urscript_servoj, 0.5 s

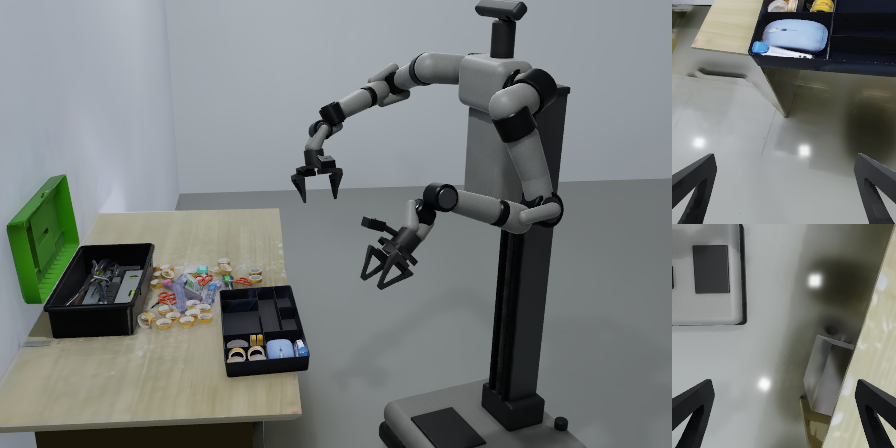R joints -4 76 -12 -127 1 21 -70, 438 -247 176, 0 35 -94, 100 -1 0, 89. L joints 20 20 6 -135 4 62 -2, 512 271 148, 74 11 -67, -2 -98 -18, 89. Torso joints 680. Base. Camera 1173 1650 836, -36 -87 -34, -92 38 0
servoj([-0.0723, 1.3285, -0.2007, -2.2173, 0.0168, 0.3729, -1.2179]) # right
rq_move(2) # right
servoj([0.3575, 0.3523, 0.0974, -2.3595, 0.0681, 1.0906, -0.0267]) # left
rq_move(3) # left
set_torso([0.680])
set_base([0.000, 0.000, 0.0000])

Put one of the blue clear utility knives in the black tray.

set_base([0.025, 0.005, 0.0000])
